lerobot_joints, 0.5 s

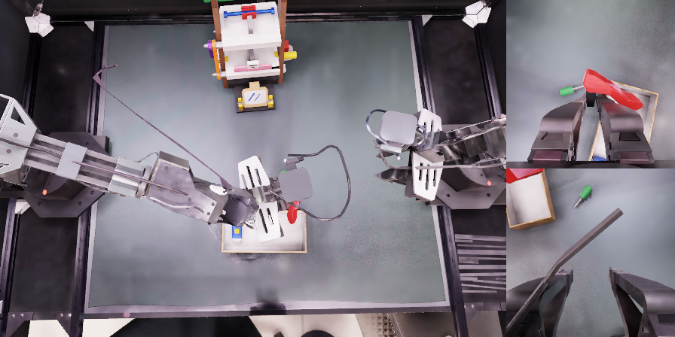R joints 15 -35 45 -11 56 35, -30 -216 191, 4 43 -90, 97 -25 -8, 36. L joints -16 14 12 29 37 -51, -75 -35 138, 16 -55 -82, -97 -25 -2, 9. Camera -160 30 802, 21 0 -98, -2 -100 0
{"right_j1.pos": 15.1, "right_j2.pos": -34.9, "right_j3.pos": 45.5, "right_j4.pos": -10.8, "right_j5.pos": 56.4, "right_j6.pos": 34.6, "right_grip.pos": 66, "left_j1.pos": -16.2, "left_j2.pos": 14.1, "left_j3.pos": 12.1, "left_j4.pos": 29.2, "left_j5.pos": 36.9, "left_j6.pos": -51.4, "left_grip.pos": 18}

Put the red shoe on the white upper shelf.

{"right_j1.pos": 36.0, "right_j2.pos": -19.8, "right_j3.pos": 37.4, "right_j4.pos": -43.7, "right_j5.pos": 55.5, "right_j6.pos": 111.1, "right_grip.pos": 67, "left_j1.pos": -19.1, "left_j2.pos": 5.7, "left_j3.pos": 27.2, "left_j4.pos": 71.5, "left_j5.pos": 30.2, "left_j6.pos": -95.7, "left_grip.pos": 0}
